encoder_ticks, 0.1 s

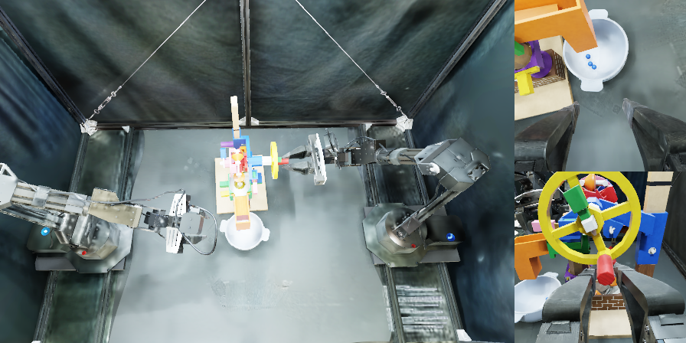R joints -55 3 53 119 74 -151, 176 -109 199, -7 100 2, 100 7 0, 16. L joints -5 -22 49 19 24 -9, 0 124 144, 8 -65 -76, -97 12 -20, 44. Camera -251 -6 1043, 43 -2 -90, -2 -100 2
1423,2085,2653,3397,2889,335,16,1989,1802,2604,2269,2319,1942,44

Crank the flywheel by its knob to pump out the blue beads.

1423,2085,2654,3397,2890,334,8,1989,1802,2604,2269,2319,1942,45
